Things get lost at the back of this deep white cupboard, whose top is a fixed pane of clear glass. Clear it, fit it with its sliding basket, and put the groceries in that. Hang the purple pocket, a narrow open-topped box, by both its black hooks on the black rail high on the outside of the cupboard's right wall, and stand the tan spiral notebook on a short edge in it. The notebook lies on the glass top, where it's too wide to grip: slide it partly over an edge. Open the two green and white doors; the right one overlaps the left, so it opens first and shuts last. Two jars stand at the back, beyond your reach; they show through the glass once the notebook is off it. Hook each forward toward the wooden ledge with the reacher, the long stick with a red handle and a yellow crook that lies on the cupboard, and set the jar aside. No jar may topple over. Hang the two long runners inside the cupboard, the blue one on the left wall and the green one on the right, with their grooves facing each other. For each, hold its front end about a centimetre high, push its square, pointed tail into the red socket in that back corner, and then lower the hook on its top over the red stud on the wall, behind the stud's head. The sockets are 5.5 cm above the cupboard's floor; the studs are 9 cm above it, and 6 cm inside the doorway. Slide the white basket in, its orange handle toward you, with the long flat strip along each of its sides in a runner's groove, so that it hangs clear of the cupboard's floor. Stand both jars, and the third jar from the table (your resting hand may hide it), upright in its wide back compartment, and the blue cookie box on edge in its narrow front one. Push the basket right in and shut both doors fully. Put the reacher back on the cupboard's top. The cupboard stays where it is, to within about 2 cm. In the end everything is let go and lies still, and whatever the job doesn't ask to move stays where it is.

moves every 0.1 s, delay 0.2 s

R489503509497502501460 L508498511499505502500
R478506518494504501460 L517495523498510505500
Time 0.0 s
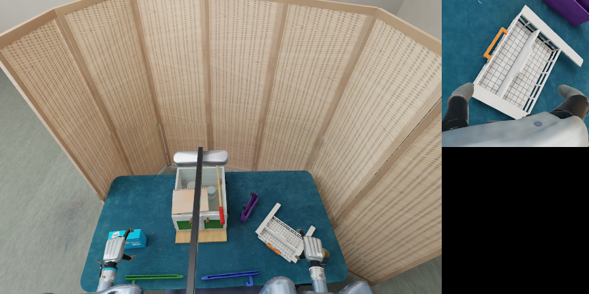C546 R598774356472586543514460590103e611700283 L399766353536580549481455587100e373697281

R471506524494504503460 L522493529499513506500
R473507523494505504463 L523493529498514506500
R472508523493505503475 L521494528498513506500
R471508523493505503500 L522493529498513506500
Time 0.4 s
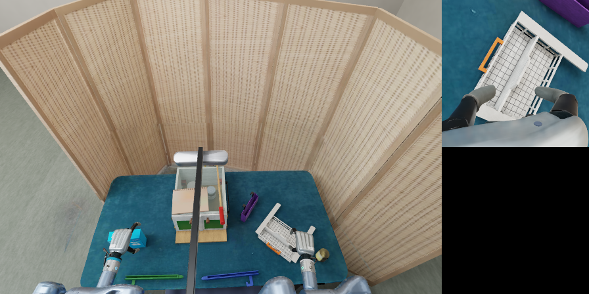C546 R590776362474589538519467592039e611701288 L405764361537583542496457590100e373693288

R471507523493505504500 L522495528498513506500
R472507523493505504500 L522495529498514507500
R471507524494505503500 L522496528497513507500
R471507523494505503500 L521495529498513508500
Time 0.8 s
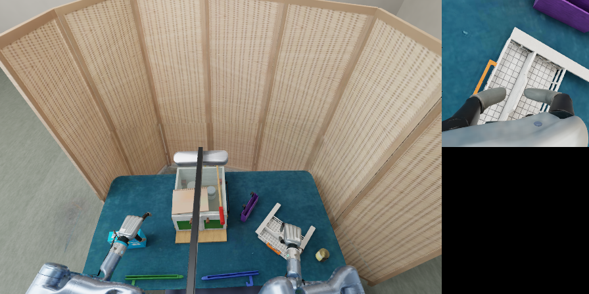C546 R579780371475592530526477594022e608706297 L414762373536588532517460590100e375685299

R471507523494506503500 L522495528498513508500
R472506523494506503500 L521495528498512508500
R472507523493505503500 L522494528498512508500
R473507523493505502500 L522493528498511509500
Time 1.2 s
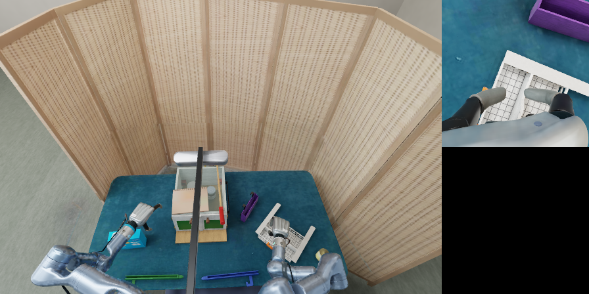C546 R569782379475594524533485593022e602712307 L421761383533592523534466588100e379679308

R472507523494505502500 L521492528498510509500
R471507523494505503500 L522492527498510509500
R472507522493505503500 L521493528499510510500
R472507522493505502500 L521492528500509510500
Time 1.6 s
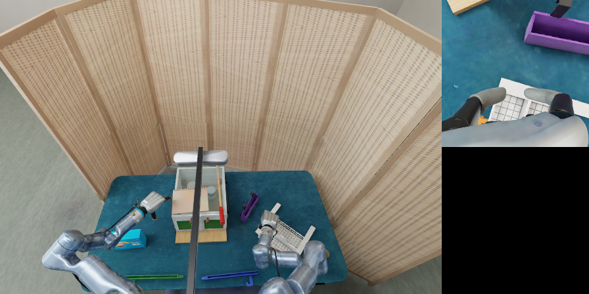C546 R556786389474595516540496592022e590717321 L431758395525596513553475581100e386673318

R472507522493505502500 L521493527500508510500
R471507522493505503500 L523493526499507510500
R470507523493505503500 L523493527500507510500
R470508522493505503500 L523493527501507511500
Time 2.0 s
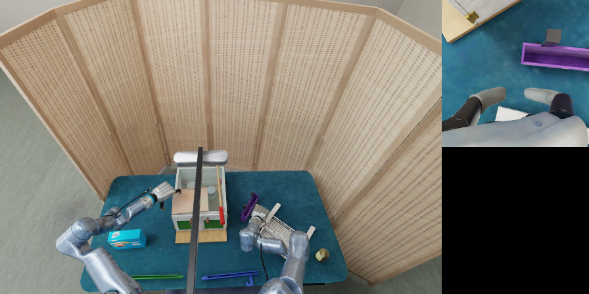C546 R546789398473596508547506588022e577719331 L440755406513599509565485574100e395669327

R480504513496503502500 L523495526501507512500
R491501503 L525495525501506512500
L514497516501503508500
L512499513501503508500
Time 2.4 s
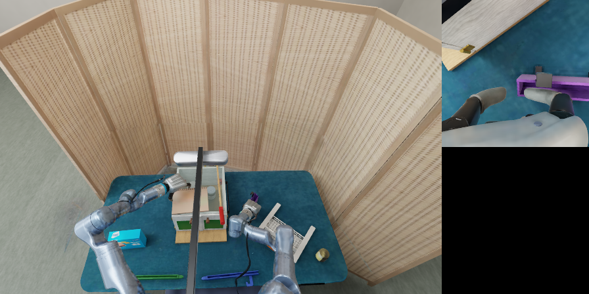C546 R537791404471596503551513585022e565718337 L449753415501600507573494568100e405666334

L513503513500504509500
L519500514501505509500
L509499510501502506500
L507501507501502505500
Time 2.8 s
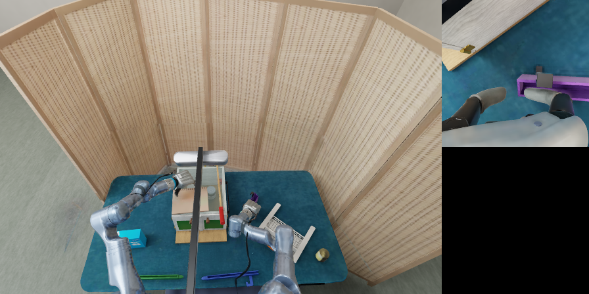C546 R537791404471596503551513585022e565718337 L457753421489599507577504563100e417665339

L507504506501502505500
L510503505501502505500
L507502505500501504500
L506501504500501504500
